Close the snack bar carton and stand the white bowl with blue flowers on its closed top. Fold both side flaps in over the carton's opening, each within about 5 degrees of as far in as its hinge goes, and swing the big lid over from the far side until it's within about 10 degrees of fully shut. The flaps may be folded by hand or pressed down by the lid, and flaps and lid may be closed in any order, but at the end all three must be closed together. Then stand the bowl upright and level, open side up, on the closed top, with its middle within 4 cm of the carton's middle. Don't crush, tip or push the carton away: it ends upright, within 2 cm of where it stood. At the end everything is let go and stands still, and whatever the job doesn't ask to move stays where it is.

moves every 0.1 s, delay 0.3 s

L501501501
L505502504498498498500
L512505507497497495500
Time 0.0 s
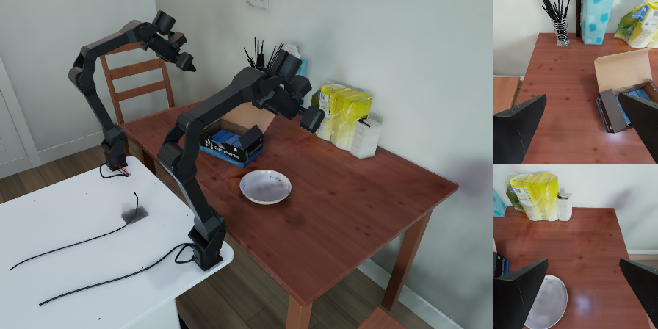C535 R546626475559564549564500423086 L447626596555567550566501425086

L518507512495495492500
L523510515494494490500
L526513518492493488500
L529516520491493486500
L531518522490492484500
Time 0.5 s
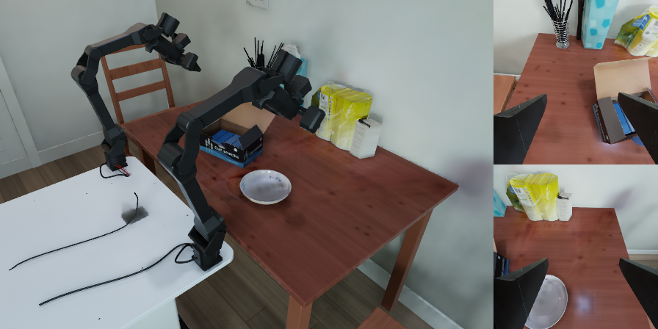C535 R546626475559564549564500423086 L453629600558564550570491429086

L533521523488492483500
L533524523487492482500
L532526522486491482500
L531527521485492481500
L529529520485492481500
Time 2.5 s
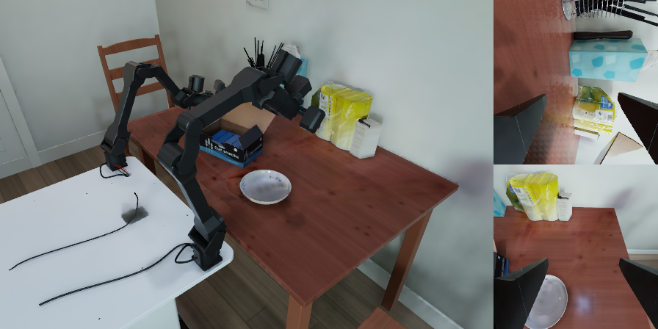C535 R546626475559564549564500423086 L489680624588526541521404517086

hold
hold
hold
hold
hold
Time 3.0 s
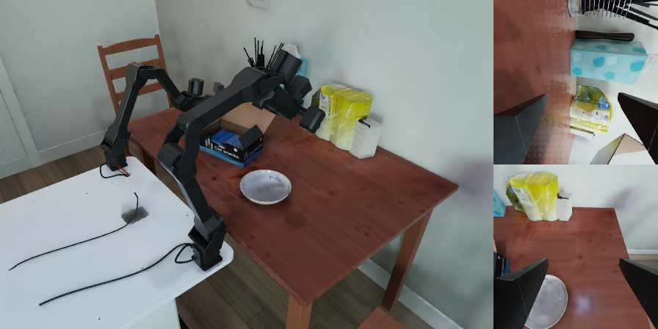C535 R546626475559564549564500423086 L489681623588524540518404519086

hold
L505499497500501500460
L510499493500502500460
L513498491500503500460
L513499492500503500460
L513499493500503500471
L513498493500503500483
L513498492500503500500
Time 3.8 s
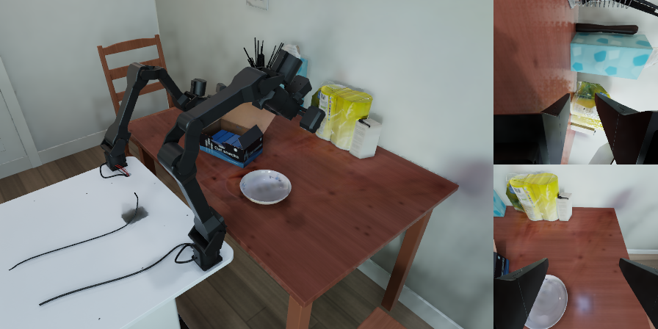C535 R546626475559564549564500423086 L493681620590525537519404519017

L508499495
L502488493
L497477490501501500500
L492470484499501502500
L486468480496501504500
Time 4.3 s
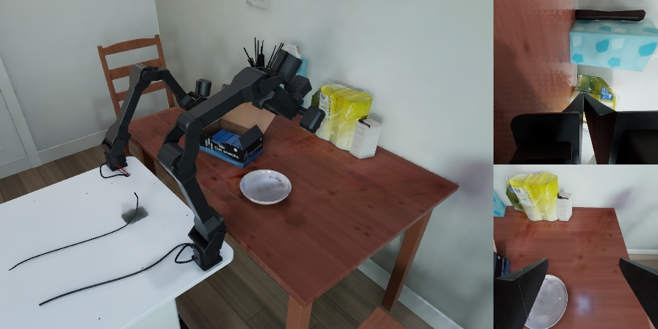C535 R546626475559564549564500423086 L498681617591525533520404518000

L482473476495501506500
L481477473494502508500
L485487479495501507500
L489492484496501505500
L492495487497501503500
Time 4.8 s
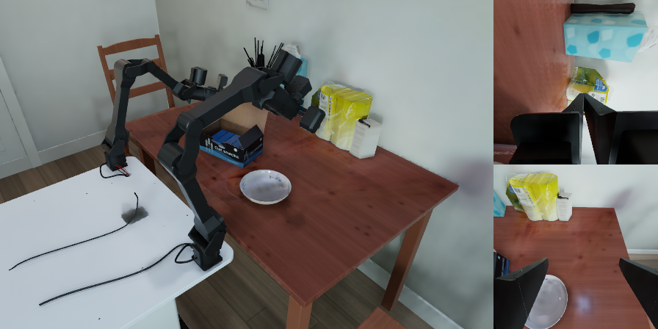C535 R546626475559564549564500423086 L491667607589534530528407523000

L492496487497501503500
L491496487497501504500
L492495488498501504500
L491498488498501504500
L492499487498501503500
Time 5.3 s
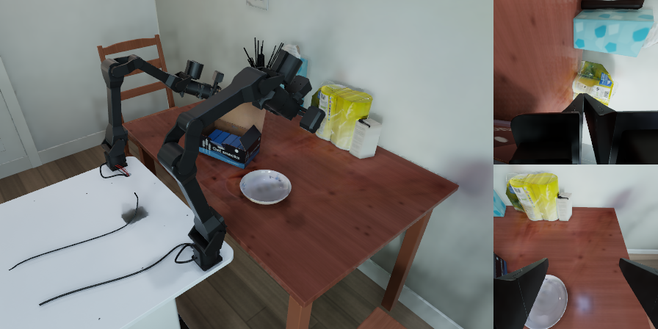C535 R546626475559564549564500423086 L486663601586542527535411528000

L491501488498500504500
L491501487498500504500
L491502488497500504500
L491501488497501504500
L492501490498501504500
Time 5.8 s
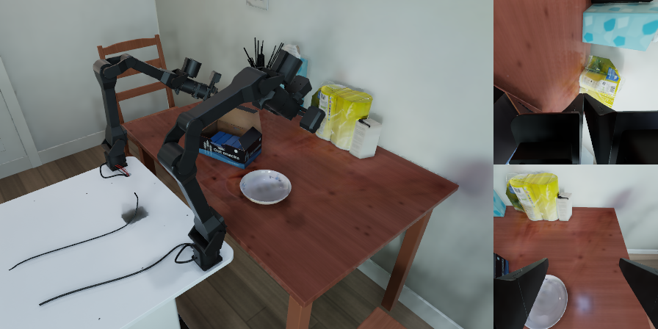C535 R546626475559564549564500423086 L482663594584549524541415532000

L493503489498501504500
L493506489498500504500
L492507489498500504500
L492506489498501504500
L493507488498501504500
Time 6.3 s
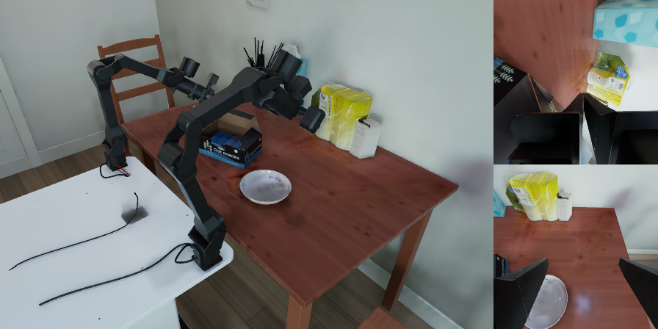C535 R546626475559564549564500423086 L478664588580556520548419535000

L493507488498501505500
L494507489499501504500
L494507491499501504500
L495510490499501504500
L496509490499501504500
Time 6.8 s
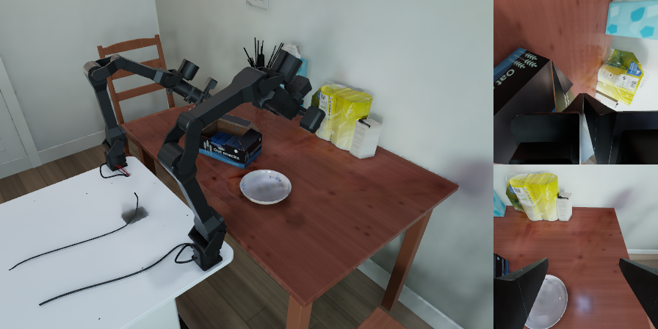C535 R546626475559564549564500423086 L474668582576563517554424536000

L497509490499501504500
L497509490499501504500
L496510489499501504500
L495510490499501504500
L497506493499501503500
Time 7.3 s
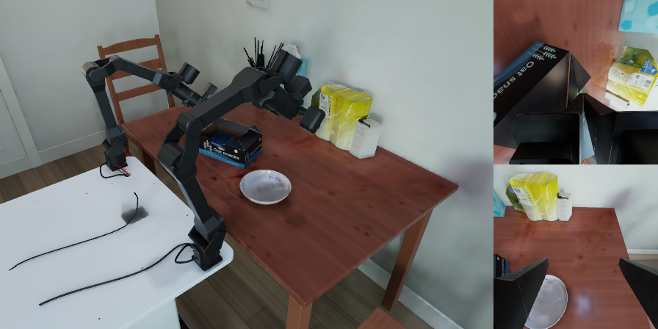C535 R546626475559564549564500423086 L472672577572568515560429536000

L498508496499501503500
L498511496499500503500
L497514495499500504500
L497513494499501504500
L498513495500501504500
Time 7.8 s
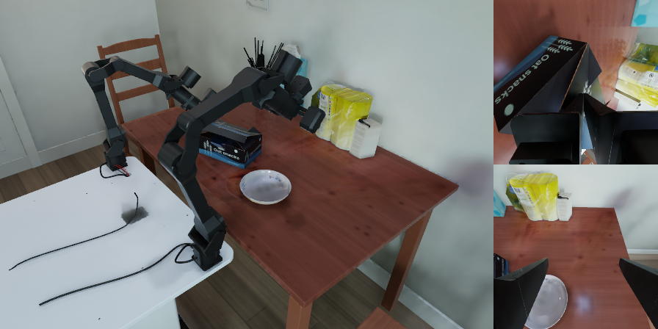C535 R546626475559564549564500423086 L471677574568572512565433536000

L499507496
L499503499
hold
hold
L492486501500499500500
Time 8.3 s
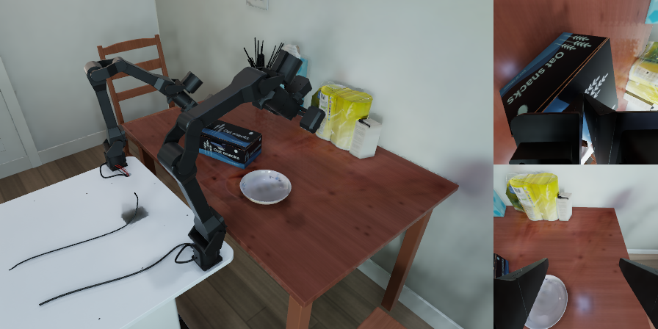C535 R546626475559564549564500423086 L470681572564576512568436536000

L485472502499497501500
L482458504506500500500
L482455503513504501500
L482449503514507502540
L481445503512507502540
L489465502506504501540
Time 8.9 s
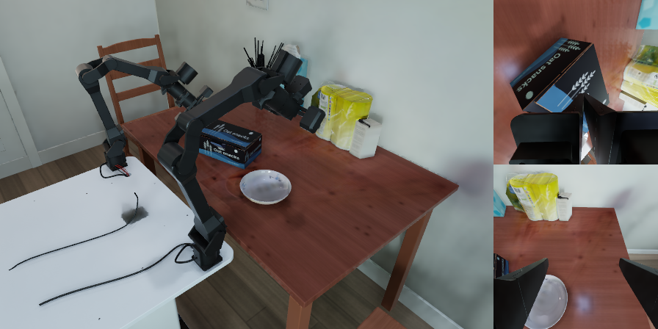C535 R546626475559564549564500423086 L464668573564576516569435531000

L496488500502502500540
L500499499500500500538
L500499500500500500528
L500499500500500500506
L501498500
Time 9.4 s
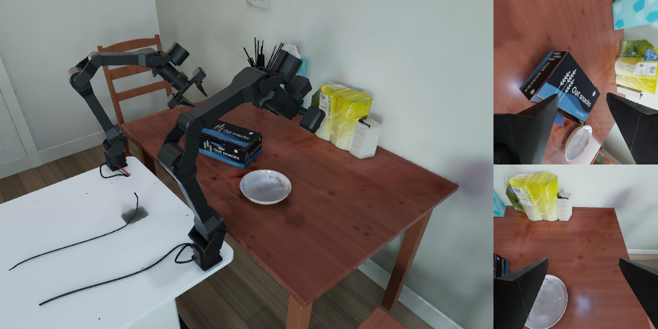C535 R546626475559564549564500423086 L459654574563575519573434519080

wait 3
L499500501
L499497502503502500500
L499494504507504501500
L498491508511506502500
L496489510513508503500
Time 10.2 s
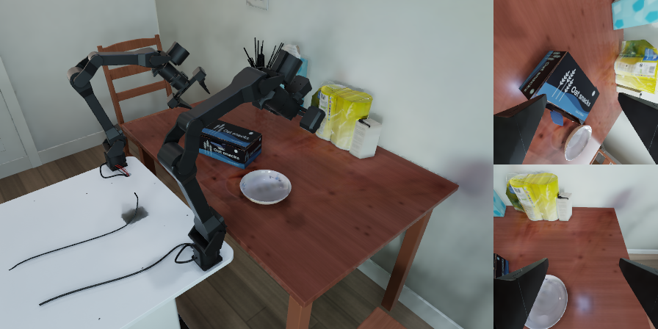C535 R546626475559564549564500423086 L459653574563575520573434519086

L495487512515510504500
L494485513517511505500
L494484514519511507500
L493483515521512507500
L491483516521513508500
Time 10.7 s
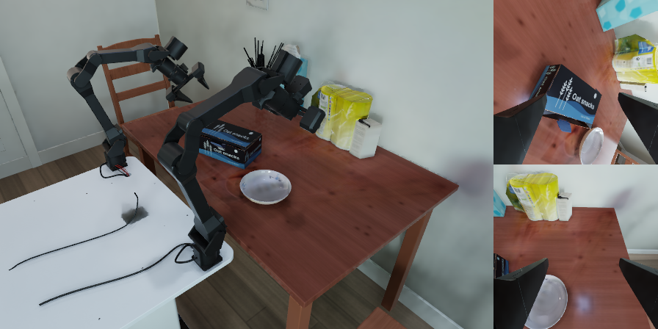C535 R546626475559564549564500423086 L458647579563573526577437492086

L490482516521513509500
L490481514521513510500
L490483514521512510500
L489482513520512510500
L489484513519511511500
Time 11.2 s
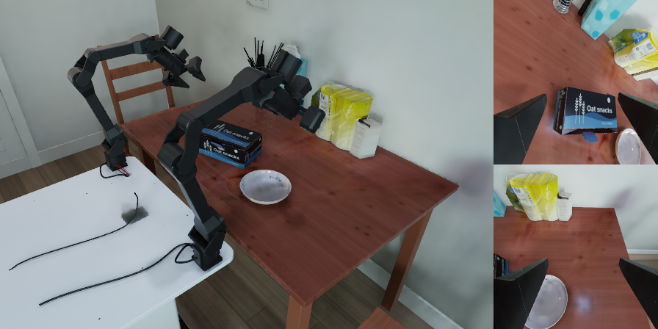C535 R546626475559564549564500423086 L454638587560571537578457454086

L489484511517510510500
L491486510515509510500
L492489508513508509500
L493491506511506507500
L494493505508504505500
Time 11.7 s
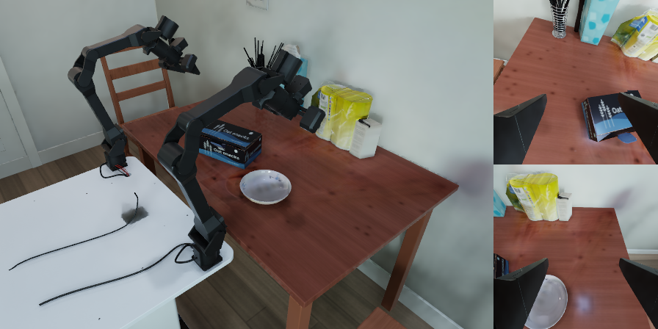C535 R546626475559564549564500423086 L449629593557568546571487430086

L496495503504503503500
L498498501
hold
hold
hold
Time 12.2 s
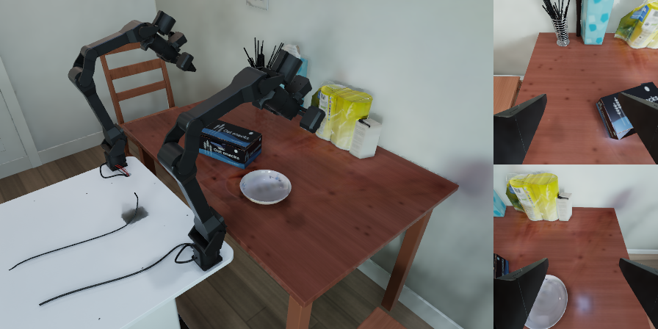C535 R546626475559564549564500423086 L447626596555567550566501425086

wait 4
R500501500
R498505501502501502500
R495509502504503505500
R491514504506505507500
R489518505507506509500
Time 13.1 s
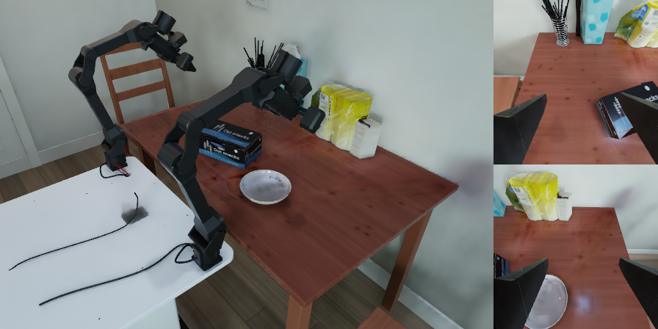C535 R546627475559564549563501422086 L447626596555567550566501425086

R487522505509507511500
R485526505510509512500
R483529505510510514500
R481532505511511515500
R479535503511512516500
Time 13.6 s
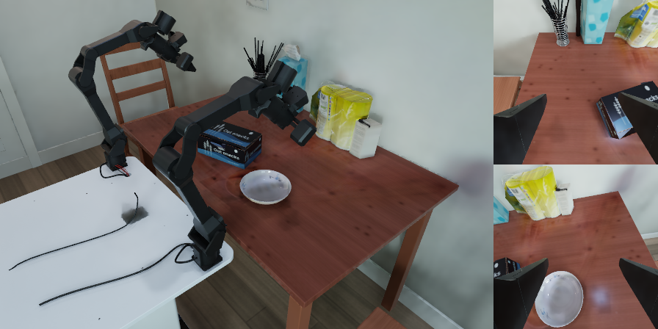C535 R540636477555567551552521417086 L447626596555567550566501425086

R477538503511512517500
R476538501511513518500
R475540500510513518500
R476540499509513517500
R476540497509514517500
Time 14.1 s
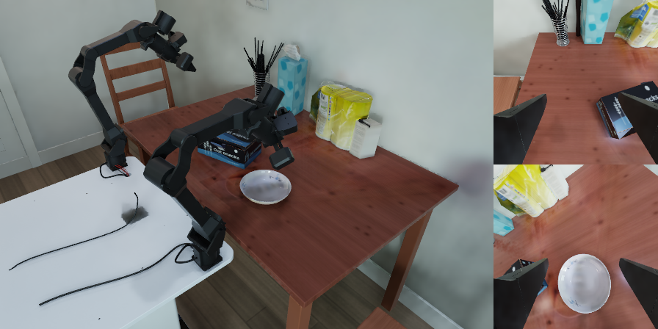C535 R528653480547572552523547415086 L447626596555567549566501425086

R477538495508514517500
R477537494507513516500
R479534494506512515500
R481532494505512514500
R483528494505510512500
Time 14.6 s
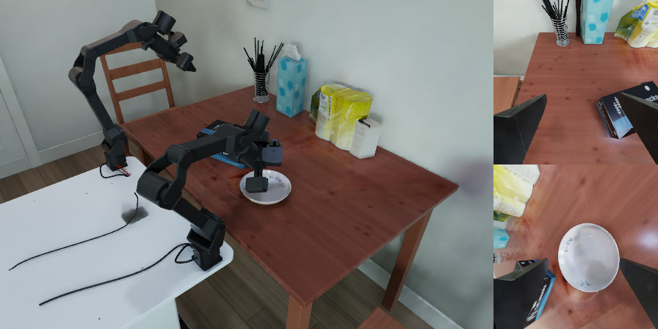C535 R516672478539576552487560421086 L447626596555567549566501425086

R485524494504509510500
R488519494503507508500
R492514496502506506500
R495509498501503504500
R498503499
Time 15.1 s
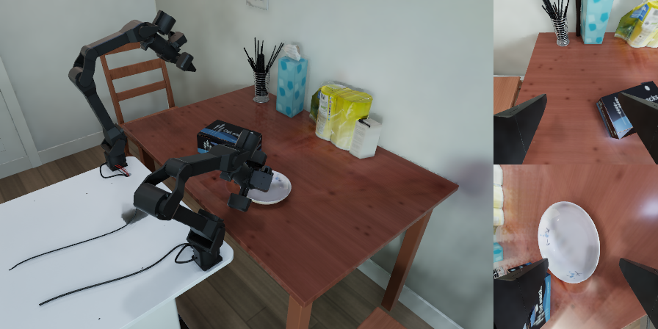C535 R508684476533579551463561430086 L447626596555567550566501425086

hold
hold
hold
hold
R500505502500500500460
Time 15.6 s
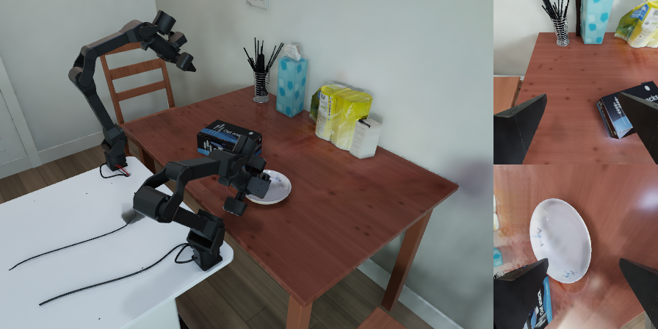C535 R507686475532580551459560432086 L447626596555567550566501425086

R499511504500500500460
R500513505501499499460
R501511505501499499479
R501510505
R501509504
R500510503
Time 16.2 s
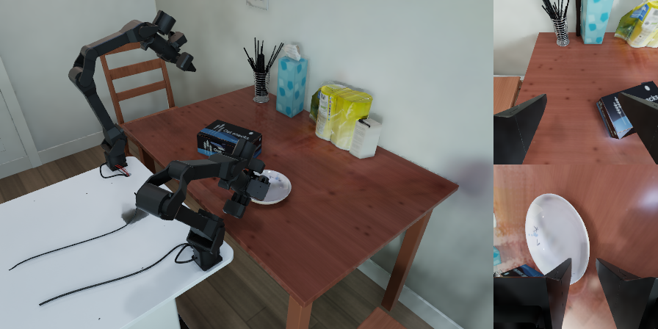C535 R507691476532579552460561432031 L447626596555567550566501425086

R500508503
R500507503
R501506502
R500504501
R501503502
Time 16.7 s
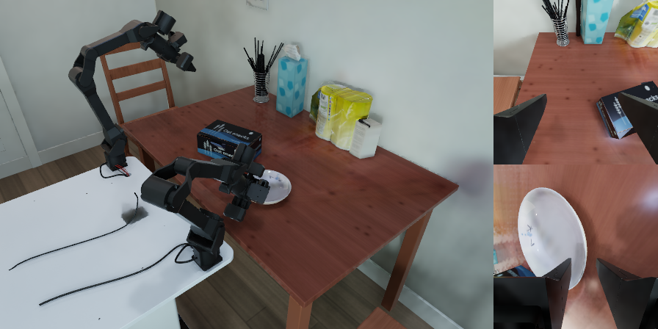C535 R506695478532579552461561431030 L447626596555567550566501425086

R502504502
R502504502
R501504503
R501504502
R501503502
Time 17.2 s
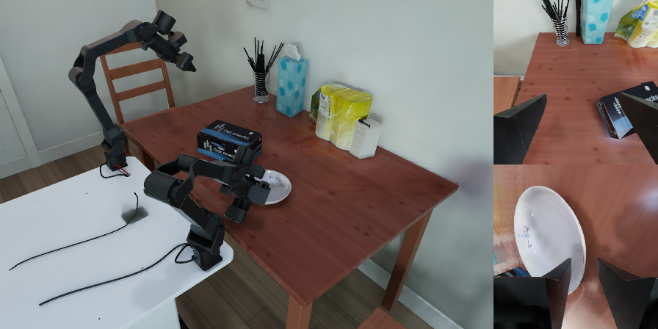C535 R507697479532579552460561431030 L447626596555567550566501425086

R502503502
R501505502
R502504502
R502503503
R501503503
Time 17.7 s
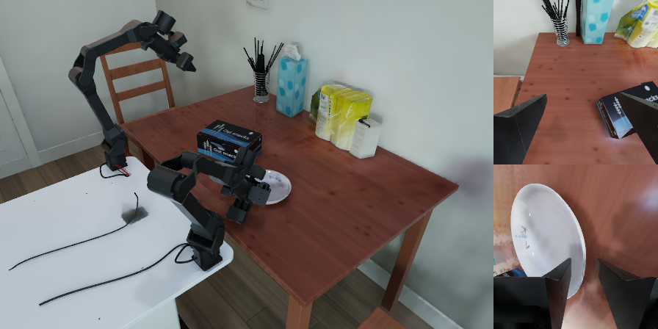C535 R507699480532579552460561431030 L447626596555567550566501425086

R501504503
R501503501
R501501500500499500470
R500500500500499500470
R500500500500500500485
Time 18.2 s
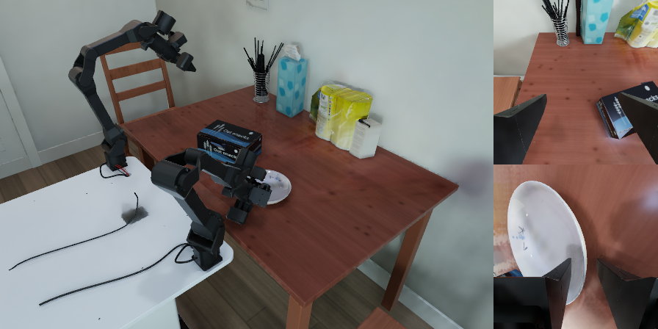C535 R508700481532579552460561431030 L447626596555567550566501425086

hold
hold
hold
hold
hold
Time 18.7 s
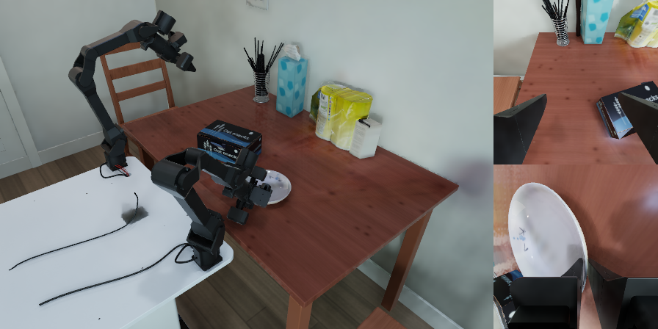C535 R508700481532579552461561432003 L447626596555567549566501425086

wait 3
R500492500
R500485500501499500497
R500470500502499499497
R501457502503500498497
R501448503503500498497
R502447502
R501448501
R501449501
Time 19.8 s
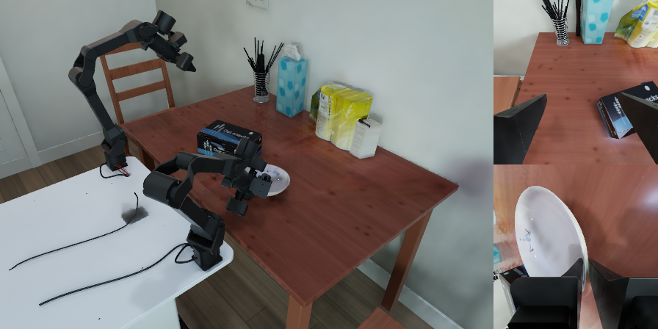C535 R508686481531579553462562431003 L447626596555567549566501425086

R501468501
R501487501
R501498501
hold
R501498501
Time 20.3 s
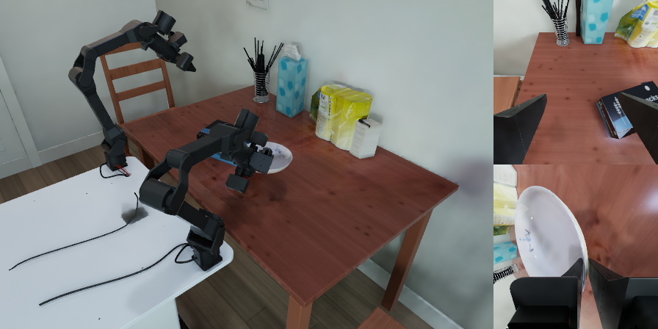C535 R508669481532578554461562432003 L447626596555567549566501425086

R501498501
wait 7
R500499503
R499495515500497500497
R497491530500493500497
R494491545501490500497
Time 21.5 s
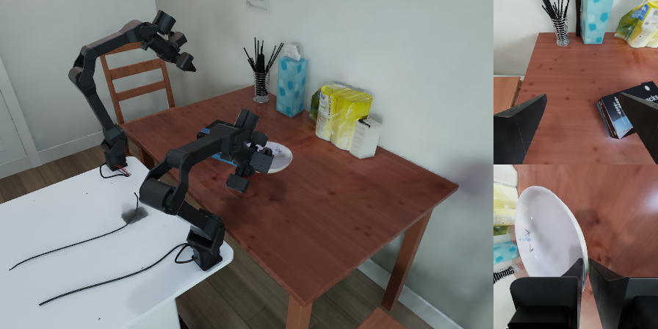C535 R508668482532578554462563432003 L447626596555567549566501425086

R490491558501488500497
R484495567501487499497
R477498573501486499497
R471505574501486500497
R467510571501487500497
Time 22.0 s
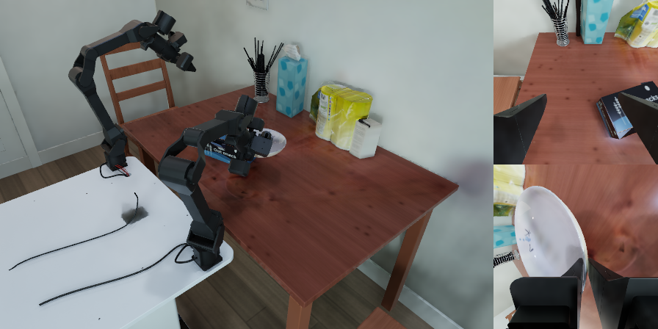C535 R504665505523577559474563427003 L447626596555567549566501425086

R464513564502488500497
R465515553501490499497
R470514539501492500497
R482509523501495500497
R494503509
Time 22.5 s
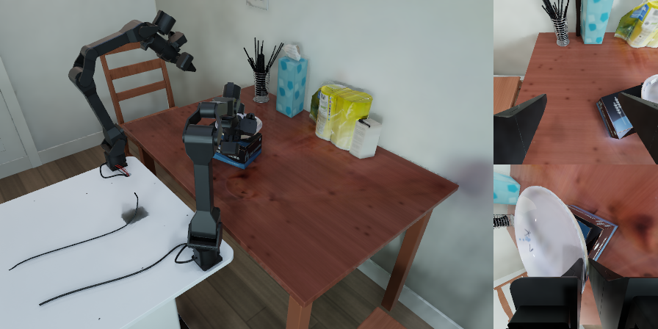C535 R487671537509576564491565424003 L447626596555567549566501425086

R499500502
hold
hold
hold
hold
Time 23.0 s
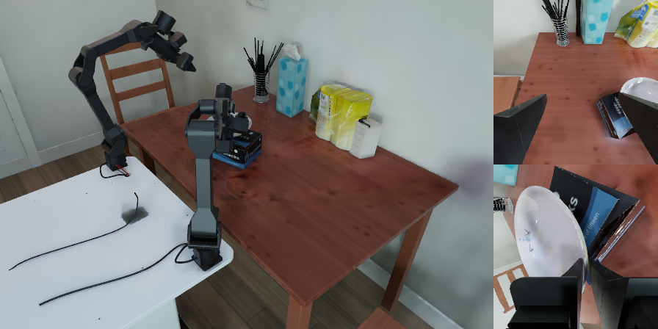C535 R482674543506576565494565424003 L447626596555567549566501425086

R501502500
R501503500
R500504500
R499506499
R500505500
R500506500
R500504500
R500504500
R500505500
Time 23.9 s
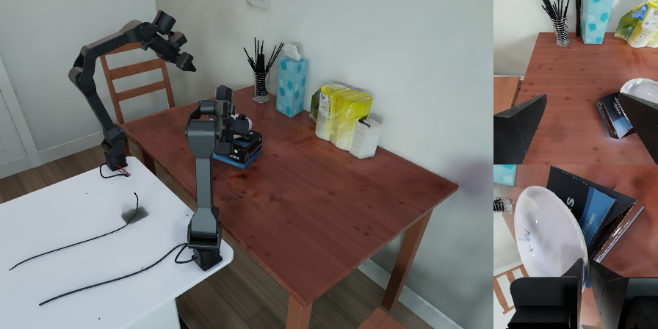C535 R483676543506576565494565424003 L447626596555567549566501425086

R500506500
R499504500
R499505500
R500505500
R500506500
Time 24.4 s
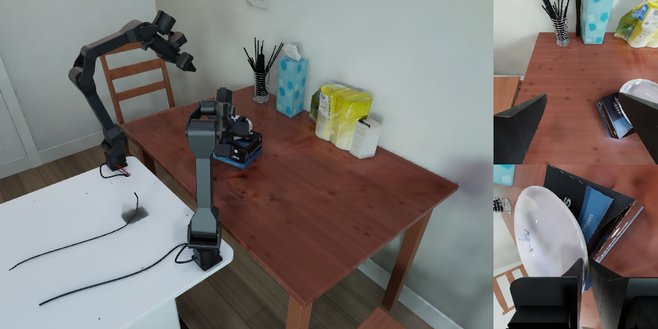C535 R483677543506576565494566425003 L447626596555567549566501425086

R499506499
R499506499
R500500500500500500497
R500500500
R500503500
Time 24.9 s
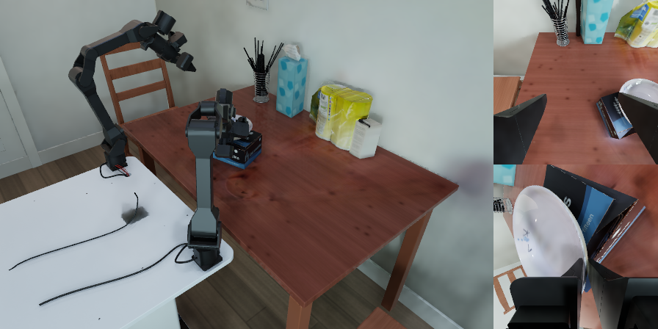C535 R483678543506575566494566426003 L447626596555567549566501425086

hold
R500503499
R500501500500500500518
R499502499499500500518
R500502500499500500515
hold
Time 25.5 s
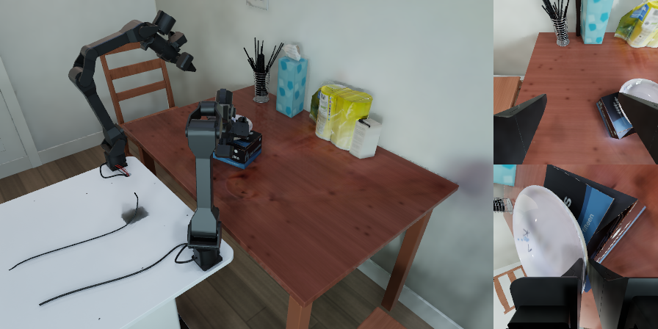C535 R483678543506575566494567426005 L447626596555567549566501425086

R500502499
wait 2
R499491492
R498481484
R498469475
R499464470
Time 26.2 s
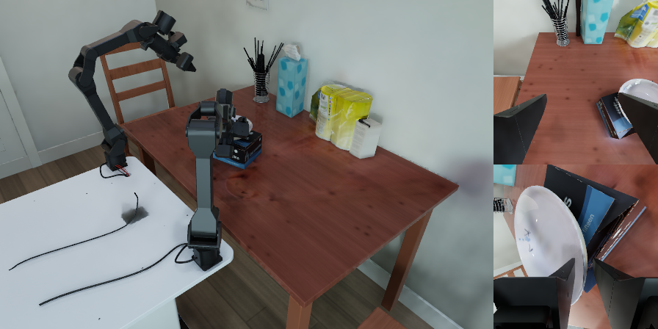C535 R483677543506575566494566425021 L447626596555567549566501425086

R498460466
R498458465
R499474479
R500491493
hold
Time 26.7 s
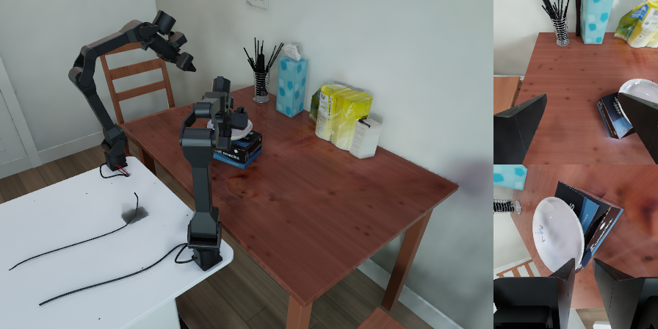C535 R482658528506575566494566425021 L447626596555567549566501425086

hold
hold
hold
hold
hold
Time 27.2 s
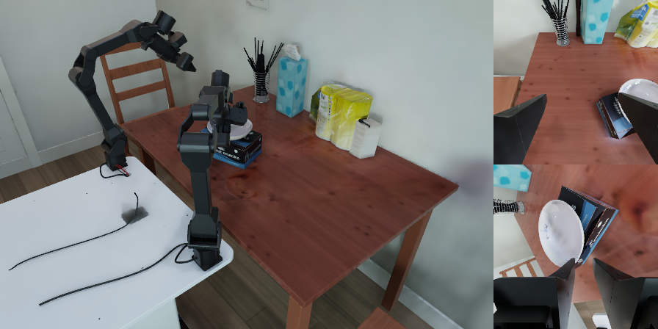C535 R482656526506575566494567426021 L447626596555567549566501425086

hold
hold
hold
hold
hold
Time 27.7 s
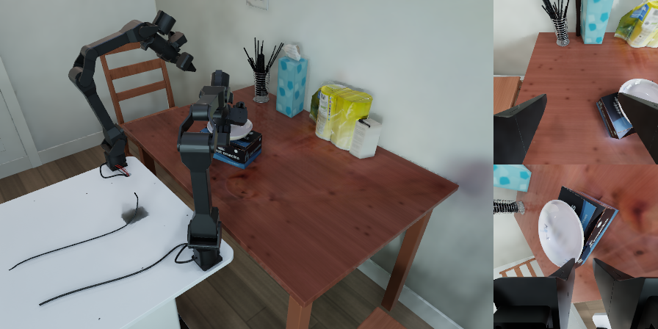C535 R482656526506575566494567426021 L447626596555567549566501425086

hold
hold
hold
hold
hold
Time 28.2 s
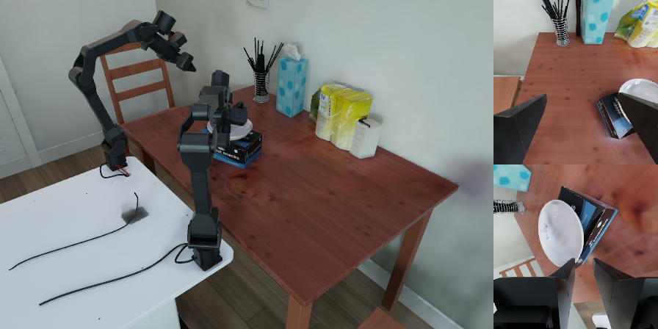C535 R482656526506575566494567426021 L447626596555567549566501425086

done
